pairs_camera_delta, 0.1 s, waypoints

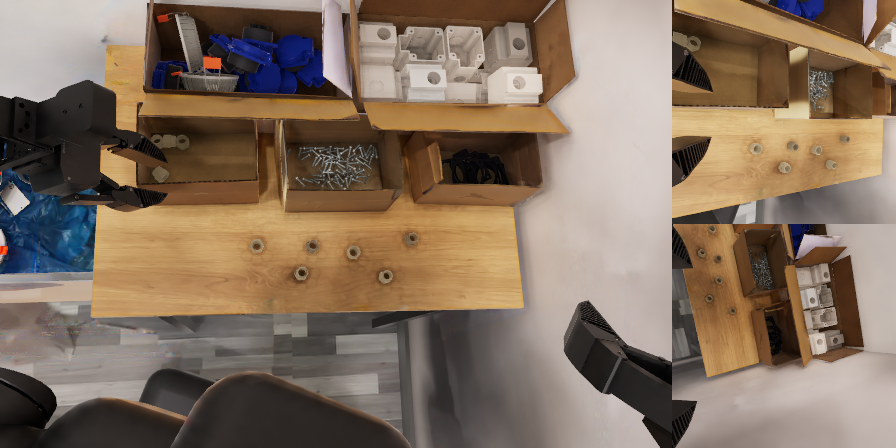R 229 72 464, -5 -35 93, 98 18 12, 94. L -222 -55 728, 52 16 84, 6 97 -22, 38. Camera 865, 15 -22 -96

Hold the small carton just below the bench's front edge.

L: position x=+8 y=-1 z=+38 rotation rx=+0.1 ry=-0.2 rz=-0.7 grip=+1
